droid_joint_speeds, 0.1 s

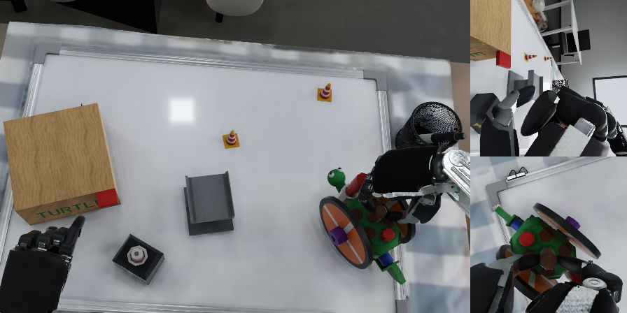R joints -106 -62 100 -73 -4 -38 26, 394 -185 133, -23 11 -97, 23 97 6, 17, tips 17 25 146, -1 66 139, -6 41 89, -15 37 86, -37 37 81. L joints 4 57 -17 -128 -52 33 41, 301 241 180, 79 -55 -26, 9 -31 95, 30, tips 42 19 135, 56 72 124, 45 47 85, 53 47 79, 68 35 63. Camera 133 65 881, 39 -3 -92, 12 -99 8

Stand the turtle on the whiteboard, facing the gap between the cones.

[0.04, 0.02, 0.01, 0.02, 0.05, 0.01, -0.05, 1.00, 0.000, 0.000, 0.000, 0.000, 0.000, 0.000, 0.000, 0.000, 0.000, 0.000, 0.000, 0.000, 0.000, 0.000, 0.000, 0.00, 0.00, 0.00, 0.00, 0.00, 0.00, 0.00, 0.63, 0.000, 0.000, 0.000, 0.000, 0.000, 0.000, 0.000, 0.000, 0.000, 0.000, 0.000, 0.000, 0.000, 0.000, 0.000]
